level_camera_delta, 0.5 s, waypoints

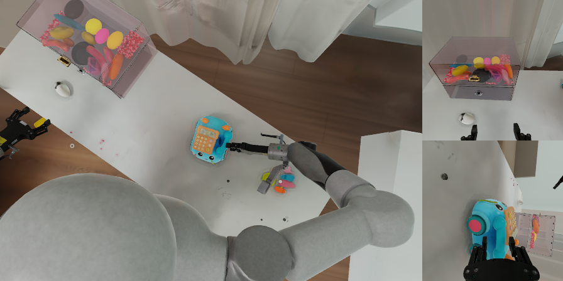R 77 1039 88, -91 40 13, -38 -91 14, 42. L -531 867 164, 41 57 71, 86 0 -50, 69. Camera 1123, 0 99 11, 100 0 0

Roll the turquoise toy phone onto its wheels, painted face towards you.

R526475481500501499527
